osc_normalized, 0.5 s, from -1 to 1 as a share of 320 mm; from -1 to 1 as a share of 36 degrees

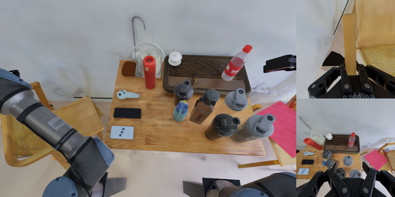R 370 -355 422, 47 0 -88, 3 -100 2, 87. L 548 967 -89, -5 8 -100, -86 -51 0, 35. Camera 81 -1 769, 46 6 -88, 5 -100 -4

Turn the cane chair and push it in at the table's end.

[0.000, 0.000, 0.000, 0.000, 0.000, 0.000, -1.00, -0.028, -0.024, 0.006, 0.000, 0.000, 0.000, 1.00]
